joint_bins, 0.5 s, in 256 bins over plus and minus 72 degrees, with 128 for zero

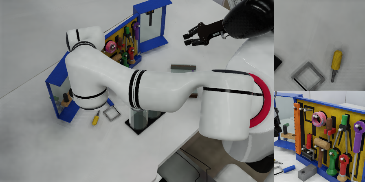R joints -6 96 -100 -83 -70 -47 90, 371 -170 165, 59 69 -42, 76 -65 0, 22. L joints -62 -79 146 59 91 54 16, 453 195 124, 21 -16 -97, 75 66 5, 23. Camera -146 582 1050, 43 -42 -80, -70 -72 0

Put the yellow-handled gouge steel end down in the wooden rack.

128 128 128 128 128 128 128 87 127 123 124 114 120 133 153 97
